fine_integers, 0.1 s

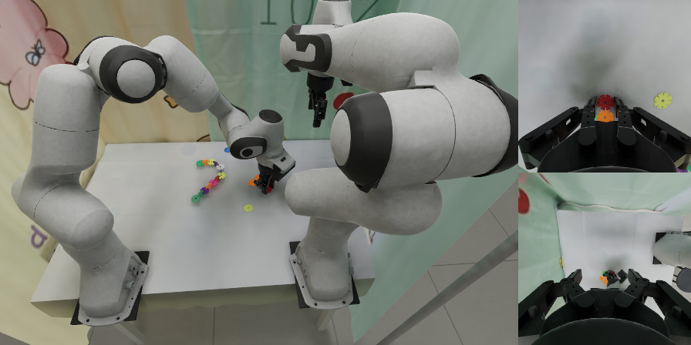R 328 -315 308, 0 1 -100, -100 3 0, 85. L 289 -174 19, 1 0 -100, -70 71 -1, 29. Camera -404 -96 863, 67 -4 -74, -7 -100 0
32793,-31518,30846,-21828,22522,110,8493,28941,-17394,1938,-11865,29004,-47,2941

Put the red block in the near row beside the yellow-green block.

32789,-31518,30841,-21828,22524,113,8491,29126,-17516,1830,-11887,29023,-140,1731
